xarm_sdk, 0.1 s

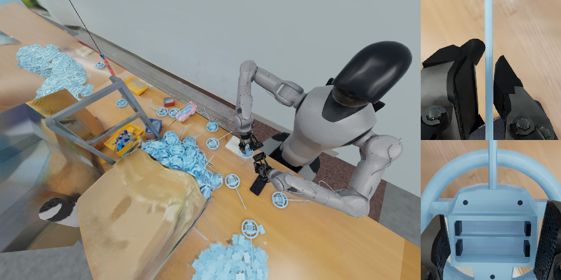R 308 -211 176, 13 49 -86, 97 -24 0, 56. L 336 -103 171, -18 -69 -70, -97 25 0, 5. Camera 810 -7 1143, -33 -39 -86, -76 65 0
right.set_servo_cartesian([308.2, -211.0, 176.1, 179.7, -30.1, 76.0])
right.set_gripper_position(395)
left.set_servo_cartesian([336.1, -102.9, 171.3, -179.9, -45.2, -104.6])
left.set_gripper_position(35)

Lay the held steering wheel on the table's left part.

right.set_servo_cartesian([308.1, -211.1, 176.0, 179.8, -30.1, 76.0])
right.set_gripper_position(563)
left.set_gripper_position(0)
